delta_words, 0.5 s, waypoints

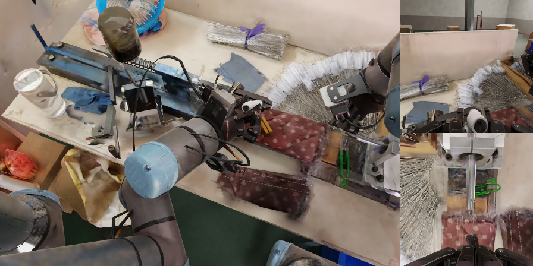R 320 584 295, -5 100 1, -36 -1 -93, 1. L 108 537 314, 61 46 64, 73 -2 -68, 29. Camera 764, 0 91 42, 100 0 0

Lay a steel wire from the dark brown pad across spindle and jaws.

R left 5 down 8 away 4 tipaway 0 close 1 L right 0 tipaway 0 open 1
